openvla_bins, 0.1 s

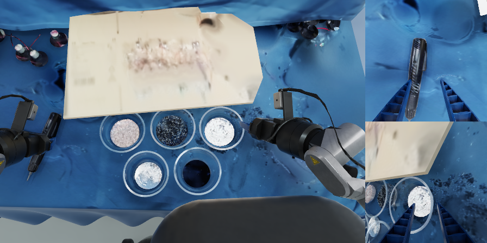R 194 8 828, -45 -21 87, 89 2 46, 39. L -415 52 841, 4 -12 99, 99 13 -3, 53. Camera 899, 0 -30 -96

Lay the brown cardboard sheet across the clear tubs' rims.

129 127 128 130 120 136 100 130 127 126 132 138 118 136
